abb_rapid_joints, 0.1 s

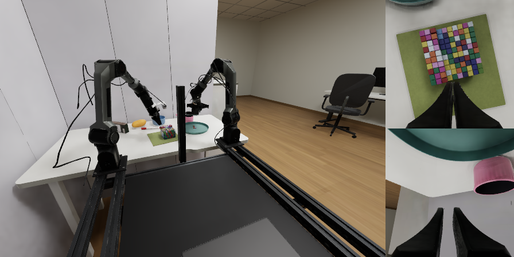R joints 24 99 -48 -77 39 -62, 387 -284 128, 60 -39 -70, 54 84 0, 12. L joints -29 110 -68 -27 48 80, 284 42 108, -4 -38 -92, -100 8 1, 0. Camera -613 165 442, 85 -34 -39, -37 -93 0
T_ROB_R: MoveAbsJ [24.0,99.2,-48.0,-76.6,39.4,-62.5], vmax, fine, tool0;
T_ROB_R: g_MoveTo 11.5;
T_ROB_L: MoveAbsJ [-29.4,109.7,-68.0,-27.3,48.2,80.3], vmax, fine, tool0;
T_ROB_L: g_MoveTo 0.0;

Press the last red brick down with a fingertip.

T_ROB_R: g_MoveTo 10.6;
T_ROB_L: MoveAbsJ [-27.6,107.3,-65.5,-29.1,47.0,79.5], vmax, fine, tool0;
